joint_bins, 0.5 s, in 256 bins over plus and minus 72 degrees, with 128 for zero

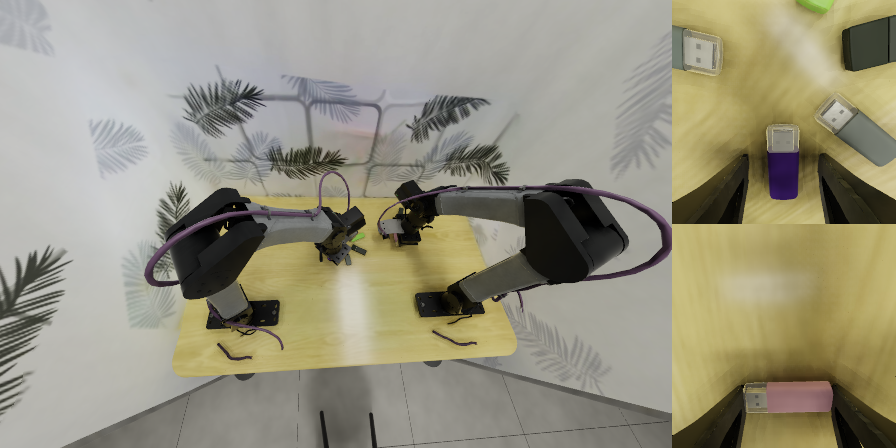R joints 22 94 46 -39 -4 -68, 233 -202 14, 1 8 -100, 100 1 1, 53. L joints -57 105 60 -39 -1 -14, 181 39 15, 7 -7 -100, -69 -73 0, 44. Camera -46 61 645, 48 -5 -88, -5 -100 3

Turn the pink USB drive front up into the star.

126 111 135 121 119 135 133 128 119 143 107 130 127 229
